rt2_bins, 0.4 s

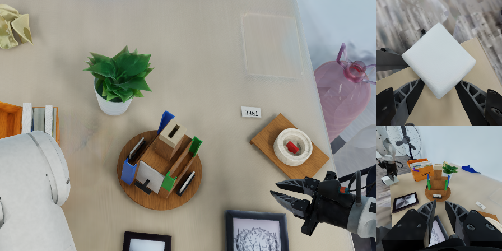R 336 -217 232, 50 70 -51, 82 -57 1, 20. L 211 375 37, -23 10 -97, 42 91 -1, 57. Camera 11 193 1170, 45 -21 -87, -9 -98 19

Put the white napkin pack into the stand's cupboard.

0 128 128 128 128 128 128 190 127 128 128 129 129 128 73
